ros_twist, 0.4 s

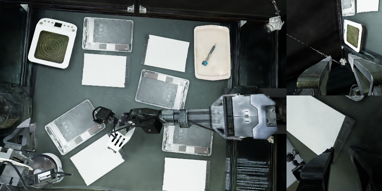R -122 40 20, -45 28 -85, 69 -49 -53, 24. L -36 268 255, 89 -20 -42, -41 9 -91, 28. Camera 6 -12 840, 7 -6 -100, 0 -100 6

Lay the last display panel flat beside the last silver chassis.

right_twist: {linear: {x: 0.051, y: -0.038, z: 0.186}, angular: {x: 0.13, y: 0.19, z: 0.02}}
right_gripper: {position: 0.031}
left_twist: {linear: {x: 0.000, y: 0.000, z: 0.000}, angular: {x: 0.00, y: 0.00, z: 0.00}}
left_gripper: {position: 0.029}
